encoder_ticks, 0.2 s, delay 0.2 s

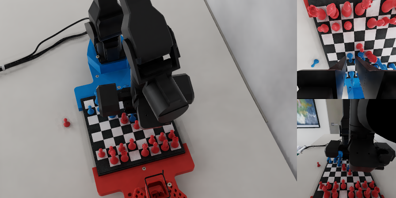R joints 8 84 40 -51 0 15, 184 27 47, -9 -1 -100, -12 -99 2, 17. Camera 617 -102 766, -53 17 -83, 31 95 0
2140,3009,2500,1469,2046,2222,17

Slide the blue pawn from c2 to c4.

2142,2961,2584,1337,2046,2221,17
